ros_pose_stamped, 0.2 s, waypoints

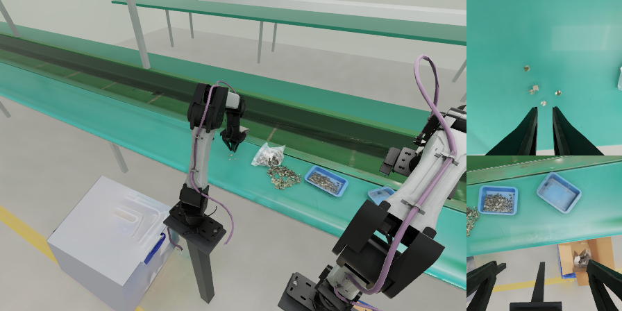R 271 -275 307, 48 1 -88, -2 -100 -2, 90. L 370 325 51, -1 -1 -100, 0 -100 1, 15. Camera -301 -134 736, 62 42 -67, 57 -82 0
right_pose: {position: {x: 0.2713, y: -0.2753, z: 0.3069}, orientation: {x: -0.969, y: 0.012, z: -0.245, w: 0.009}}
right_gripper: {position: 0.0896}
left_pose: {position: {x: 0.3703, y: 0.3247, z: 0.0506}, orientation: {x: 1.000, y: 0.002, z: -0.004, w: 0.004}}
left_gripper: {position: 0.0148}

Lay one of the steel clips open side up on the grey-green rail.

left_pose: {position: {x: 0.3681, y: 0.3247, z: 0.0502}, orientation: {x: 1.000, y: 0.009, z: -0.008, w: 0.005}}
left_gripper: {position: 0.0147}
